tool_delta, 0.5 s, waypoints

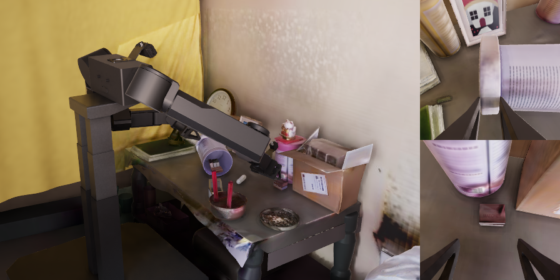R 254 795 1762, 48 72 49, 71 0 -70, 71. L -58 745 2083, 75 64 15, 19 0 -98, 24. Camera 870, 0 34 94, 100 0 0

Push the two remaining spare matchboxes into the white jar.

R508505501498501500501 L500500500500500500476
